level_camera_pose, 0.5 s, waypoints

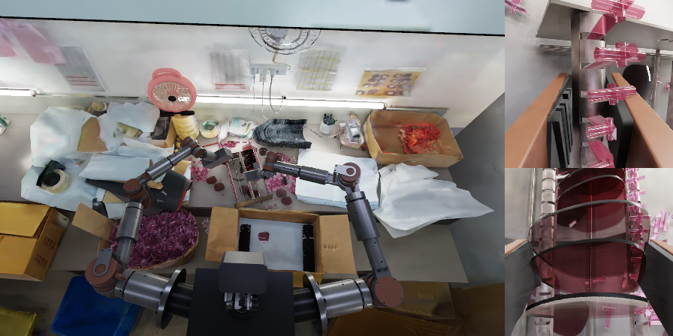R 41 1167 670, -14 85 51, 96 0 27, 56. L -120 1223 776, 36 85 38, 85 -47 24, 17. Camera 1430, 2 86 51, 100 -2 0
R510792418486585551596500527056 L470806444536585538585453524017

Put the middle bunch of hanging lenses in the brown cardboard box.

R510784418486585551596500526053 L470806444536585538585453524014
